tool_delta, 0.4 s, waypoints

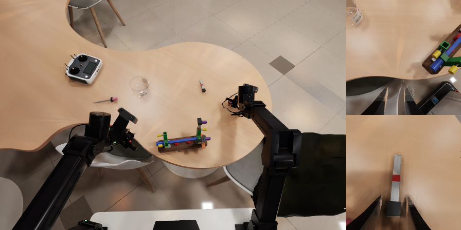R 355 862 528, 27 79 55, 89 1 -45, 33. L -172 707 303, 38 79 49, 79 0 -61, 23. Camera 877, -1 88 48, 100 1 0

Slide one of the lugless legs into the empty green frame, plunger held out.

R500500500500499500472 L500500500500500500501
